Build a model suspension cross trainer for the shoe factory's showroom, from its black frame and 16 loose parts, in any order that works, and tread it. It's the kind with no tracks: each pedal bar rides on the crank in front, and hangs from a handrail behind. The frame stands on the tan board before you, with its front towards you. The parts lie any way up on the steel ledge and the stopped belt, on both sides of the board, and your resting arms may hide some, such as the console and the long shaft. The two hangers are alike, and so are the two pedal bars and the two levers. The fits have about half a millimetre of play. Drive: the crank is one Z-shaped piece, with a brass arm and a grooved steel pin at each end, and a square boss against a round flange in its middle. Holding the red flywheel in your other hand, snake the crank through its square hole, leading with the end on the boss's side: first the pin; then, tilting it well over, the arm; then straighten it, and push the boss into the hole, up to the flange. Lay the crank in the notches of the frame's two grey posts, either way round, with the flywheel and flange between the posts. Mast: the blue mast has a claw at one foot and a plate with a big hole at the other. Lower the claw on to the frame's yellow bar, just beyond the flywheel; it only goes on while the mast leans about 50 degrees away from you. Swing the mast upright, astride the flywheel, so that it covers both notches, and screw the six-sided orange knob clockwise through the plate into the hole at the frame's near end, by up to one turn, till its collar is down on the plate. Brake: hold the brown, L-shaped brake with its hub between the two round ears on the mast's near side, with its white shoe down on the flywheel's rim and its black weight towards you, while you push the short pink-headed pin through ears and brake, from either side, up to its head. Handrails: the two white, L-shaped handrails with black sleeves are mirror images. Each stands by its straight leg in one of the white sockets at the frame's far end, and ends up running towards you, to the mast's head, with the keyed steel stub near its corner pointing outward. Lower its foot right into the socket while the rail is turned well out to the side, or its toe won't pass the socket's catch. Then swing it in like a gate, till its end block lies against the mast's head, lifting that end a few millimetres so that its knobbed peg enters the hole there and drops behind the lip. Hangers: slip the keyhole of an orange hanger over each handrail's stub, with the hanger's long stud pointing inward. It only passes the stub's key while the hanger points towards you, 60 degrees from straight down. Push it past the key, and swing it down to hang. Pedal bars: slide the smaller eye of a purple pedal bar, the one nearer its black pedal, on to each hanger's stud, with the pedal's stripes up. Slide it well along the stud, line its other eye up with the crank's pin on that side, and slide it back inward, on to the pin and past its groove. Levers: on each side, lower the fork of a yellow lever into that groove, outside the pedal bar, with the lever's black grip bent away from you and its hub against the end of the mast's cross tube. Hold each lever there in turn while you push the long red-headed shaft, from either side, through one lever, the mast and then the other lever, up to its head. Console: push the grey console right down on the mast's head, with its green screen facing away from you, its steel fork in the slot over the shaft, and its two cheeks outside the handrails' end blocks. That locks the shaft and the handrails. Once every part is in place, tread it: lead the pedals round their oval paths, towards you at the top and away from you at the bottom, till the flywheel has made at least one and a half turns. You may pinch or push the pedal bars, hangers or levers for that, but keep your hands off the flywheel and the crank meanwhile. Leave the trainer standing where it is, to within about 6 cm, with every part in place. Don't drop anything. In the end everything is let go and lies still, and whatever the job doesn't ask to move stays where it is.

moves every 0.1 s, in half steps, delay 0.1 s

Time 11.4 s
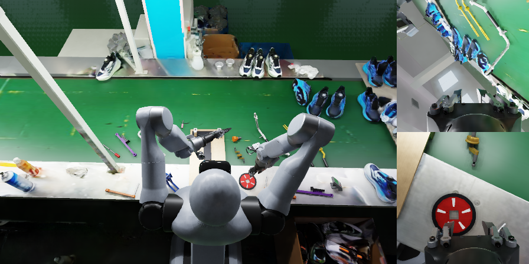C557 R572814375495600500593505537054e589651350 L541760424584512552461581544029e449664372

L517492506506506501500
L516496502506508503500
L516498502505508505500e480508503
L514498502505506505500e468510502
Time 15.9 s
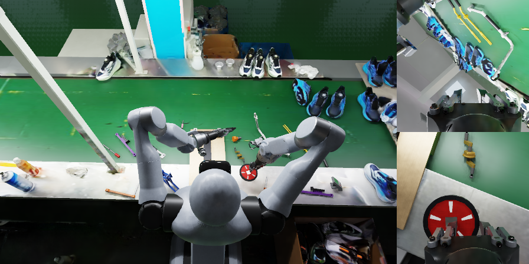C557 R570808384486599504594512531043e597651344 L547760424588514546461575553029e441667373

R499438591519522522490
R497436591519522522490
R500436593519520522490
R500436593519520522490
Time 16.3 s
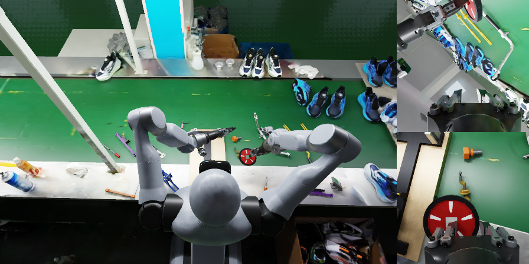C557 R569795402472594520595524519043e604650335 L547760424588514546461575553029e441667373

R499436591517522522490
R495434591519520524490
R496434593519520524490
R496434593519522524490
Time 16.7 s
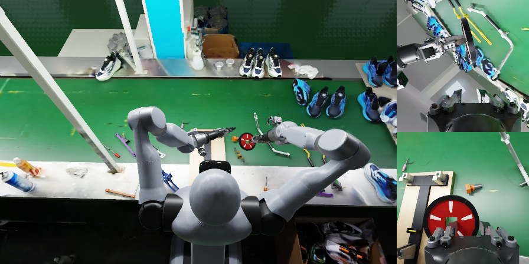C557 R568782420461585536592538509043e610652330 L547760424588514546461575553029e441667373

R496432593519520522490
R495434589519520522490e543536487
R499460557512512513490e535532490
R499486520503504506490
